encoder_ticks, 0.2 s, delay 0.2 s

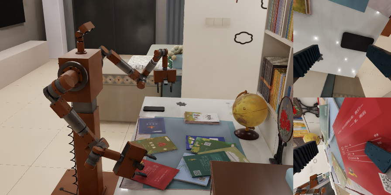R joints 123 -98 -15 -108 28 121 1, 450 -451 57, 72 46 -52, -43 -28 -86, 88. L joints -134 -68 115 -111 -51 136 29, 468 411 153, 1 0 -100, -97 -26 -1, 88. Torso joints 65. Base. Head 0 52. Camera 594 -1720 877, -11 93 -34, 99 12 0
3452,939,1882,821,2361,3422,2060,88,523,1270,3357,782,1472,3598,2373,88,65,0,0,2048,2048,2640

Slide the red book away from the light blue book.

3451,939,1881,822,2360,3420,2066,88,523,1270,3357,782,1472,3598,2373,88,65,0,0,2048,2048,2638
